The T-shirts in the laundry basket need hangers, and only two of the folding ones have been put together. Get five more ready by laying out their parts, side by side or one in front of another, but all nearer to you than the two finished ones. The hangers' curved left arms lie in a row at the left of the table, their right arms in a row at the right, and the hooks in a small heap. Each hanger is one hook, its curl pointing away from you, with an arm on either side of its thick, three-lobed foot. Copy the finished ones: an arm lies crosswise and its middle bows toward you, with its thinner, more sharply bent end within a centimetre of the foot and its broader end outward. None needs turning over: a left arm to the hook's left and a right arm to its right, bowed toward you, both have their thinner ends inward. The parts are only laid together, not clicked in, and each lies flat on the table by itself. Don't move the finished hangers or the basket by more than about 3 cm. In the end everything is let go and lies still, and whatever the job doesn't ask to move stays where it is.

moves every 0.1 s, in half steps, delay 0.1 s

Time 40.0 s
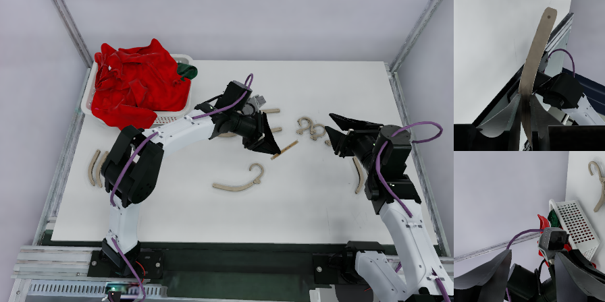C560 R564676374479532592488593465040 L533700367585553496553415504011

R425528478493474498500 L481400506447484469490
R430528481493476498500 L478406504450484471490
R450528485493482498500 L484418501462490476490
R455524488495486497500 L483422499467492478490
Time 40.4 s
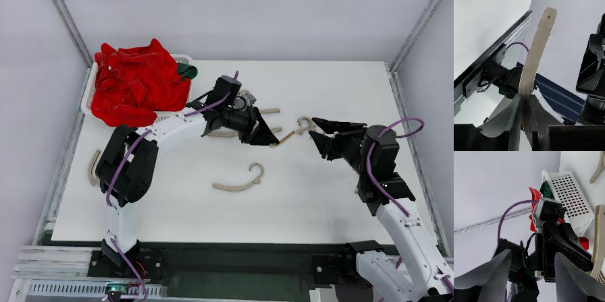C560 R553677371467533588492592462040 L531693369590543495543415531011

R460520491498488499500 L485424498471494479490
R457518489498486499500 L483428499474494481490
R462516492498488499500 L481432499478494481490
R471512494499490498500 L483436499482496482490
